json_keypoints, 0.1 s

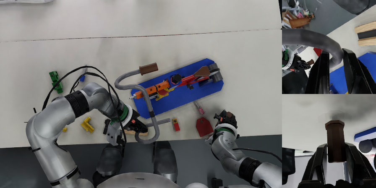R 236 -293 48, 61 -34 -71, 47 88 -1, 21. L 177 -4 105, -38 -58 -72, 37 62 -70, 14. Camera 176 -7 862, 15 2 -99, 3 -100 -1
{"right": {"points": [162.2, -252.7, 133.6, 226.1, -311.5, 48.2, 245.4, -275.4, 47.6]}, "left": {"points": [222.0, 66.4, 191.4, 183.1, 6.6, 93.4, 170.6, -14.2, 116.9]}}

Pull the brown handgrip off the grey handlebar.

{"right": {"points": [161.3, -254.3, 125.5, 231.0, -304.3, 41.0, 240.4, -286.7, 40.7]}, "left": {"points": [221.9, 66.5, 191.5, 180.4, 2.6, 98.3, 172.9, -9.7, 112.2]}}
